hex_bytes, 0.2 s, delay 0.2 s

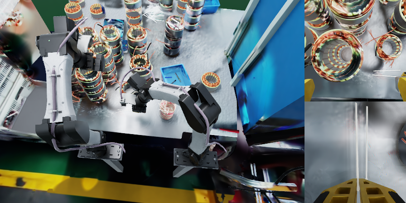R -71 813 401, -36 93 3, 3 -2 100, 1. L -252 561 476, 3 88 47, 100 1 -7, 94. Camera 878, 2 88 48, 100 -2 0

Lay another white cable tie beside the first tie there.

7DB80284780880E7F9FFF800800800800800800000
